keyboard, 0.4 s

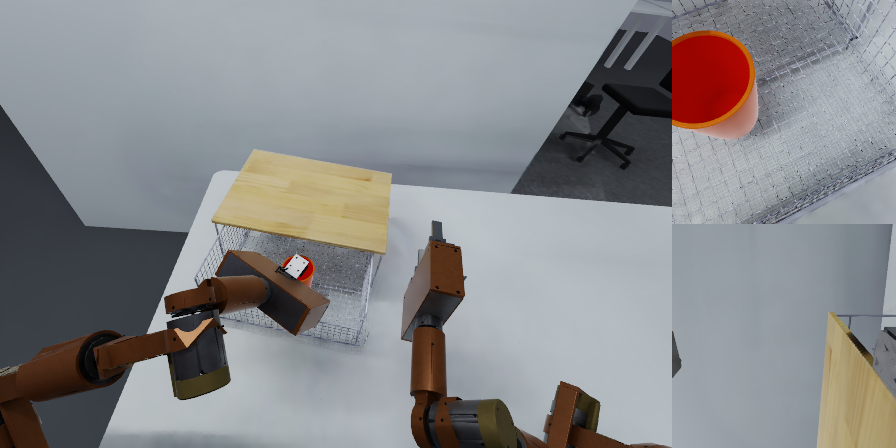R 204 412 357, 20 0 98, 0 100 0, 69. L -12 512 321, 38 74 55, 82 0 -57, 84. Base. Head -12 48. Camera 681, 7 73 68, 100 -10 0

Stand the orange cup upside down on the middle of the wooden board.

R> x1 L> a42 f2 w31 i2 q6 l1
